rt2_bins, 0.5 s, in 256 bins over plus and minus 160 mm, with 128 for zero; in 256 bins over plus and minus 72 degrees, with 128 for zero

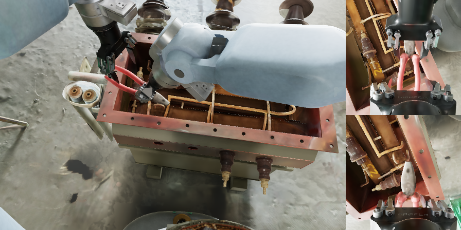R 452 124 752, 23 40 -89, -87 50 0, 51. L 482 168 796, -6 -12 -99, -86 50 -1, 72. Camera 108 28 1380, 40 2 -92, 4 -100 0

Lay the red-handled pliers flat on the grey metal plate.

0 128 128 128 128 128 128 230 126 125 98 128 128 128 176
